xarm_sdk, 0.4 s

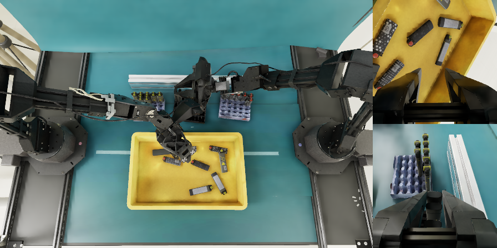R 178 47 91, 8 91 -41, 100 -8 1, 20. L -51 19 104, -43 -47 -77, -60 -49 63, 31. Camera -158 24 806, 29 -1 -96, 0 -100 1
right.set_servo_cartesian([178.3, 46.5, 91.5, 178.5, -65.7, 87.0])
right.set_gripper_position(242)
left.set_servo_cartesian([-51.0, 18.6, 103.6, 140.7, -3.9, -47.4])
left.set_gripper_position(385)

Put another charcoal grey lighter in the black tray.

right.set_servo_cartesian([180.3, 50.6, 94.3, 179.1, -66.2, 86.2])
right.set_gripper_position(51)
left.set_servo_cartesian([-89.9, -11.1, 99.3, 143.7, 0.6, -58.9])
left.set_gripper_position(394)
